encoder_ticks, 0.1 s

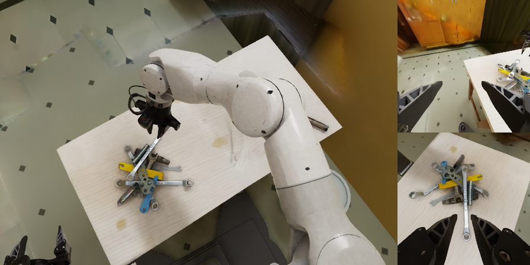R joints 11 -75 -55 -55 61 -17 60, 484 -89 95, -20 35 -92, 89 46 -2, 30. L joints 116 -80 -123 -135 5 49 -50, 363 298 168, 81 -22 -55, -28 -96 -3, 82. Camera 158 -44 972, 28 -17 -95, -53 -85 0
2173,1193,1427,1417,2743,1857,2736,30,3369,1135,646,511,2107,2601,1482,82

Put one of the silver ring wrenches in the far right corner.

2136,1173,1431,1460,2737,1831,2729,30,3369,1135,646,511,2107,2601,1482,82
